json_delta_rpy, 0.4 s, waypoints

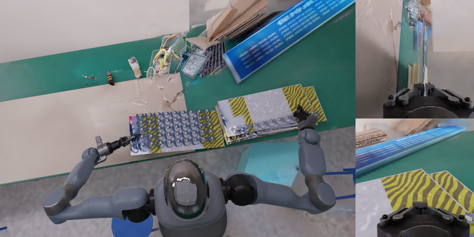R 432 -775 123, 81 -32 -50, -37 -93 -1, 0. L 389 241 162, 31 -94 -15, 2 -15 99, 9. Camera -3 -5 1428, 34 0 -94, -15 -99 -5

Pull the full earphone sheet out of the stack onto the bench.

{"right": {"position": {"x": -11.0, "y": -1.7, "z": -14.2}, "rotation": {"roll": 0.7, "pitch": 2.5, "yaw": -0.2}}, "left": {"position": {"x": 5.7, "y": 39.6, "z": 5.2}, "rotation": {"roll": -0.2, "pitch": -0.9, "yaw": 0.4}, "grip": 0.00}}
